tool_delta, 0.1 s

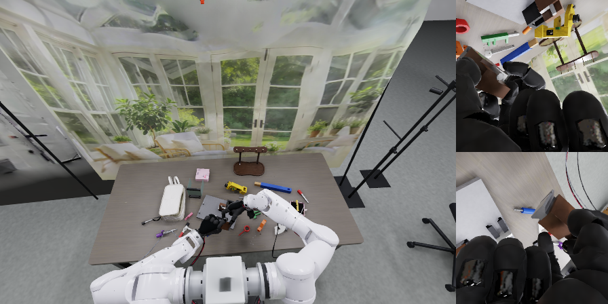R -10 1107 436, -43 49 -76, 58 -51 -64, 33, tips -22 -128 207, -9 -165 201, -10 -118 108, 4 -116 107, 15 -113 96. L -47 1106 420, 55 81 22, 44 -50 75, 37, tips -22 133 200, -8 169 189, -8 128 111, 4 125 96, 20 119 86. Camera 1268, -1 76 65, 100 1 0

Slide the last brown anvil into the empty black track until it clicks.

R495505479501500500502i500500500l500500500 L500500500500500500463t500500500m500500500
